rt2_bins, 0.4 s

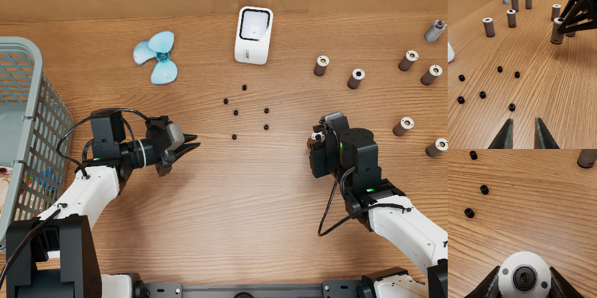R 336 -161 86, 73 24 -64, 30 -95 -2, 30. L 321 118 138, 33 -88 -34, -94 -34 -2, 13. Camera 33 29 902, 33 3 -94, -1 -100 -4

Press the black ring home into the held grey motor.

0 128 127 117 127 128 127 206 128 129 129 128 127 129 220
